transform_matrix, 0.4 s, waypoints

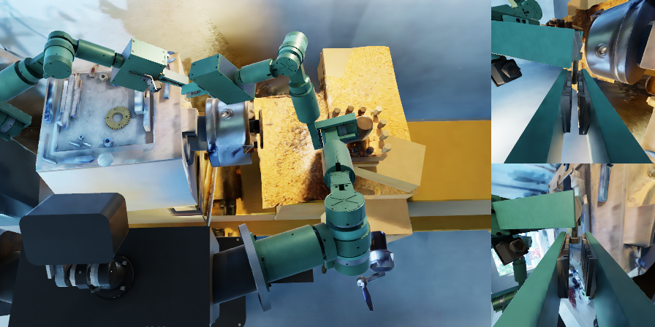R 422 -88 453, 14 81 -58, -5 -58 -82, 10. L 452 -71 452, 0 -82 -58, 1 58 -82, 6. Camera -82 -213 1308, 33 -2 -94, -3 -100 1
right matrix: 0.989 -0.047 0.137 0.422 -0.139 -0.576 0.806 -0.088 0.042 -0.816 -0.576 0.453; gripper: 0.010
left matrix: -1.000 0.011 0.001 0.452 0.005 0.576 -0.817 -0.071 -0.010 -0.817 -0.576 0.452; gripper: 0.006

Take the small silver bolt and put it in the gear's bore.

right matrix: 0.990 -0.044 0.136 0.420 -0.136 -0.581 0.802 -0.093 0.044 -0.813 -0.581 0.456; gripper: 0.022
left matrix: -1.000 0.007 0.003 0.453 0.002 0.577 -0.817 -0.071 -0.007 -0.817 -0.577 0.452; gripper: 0.000
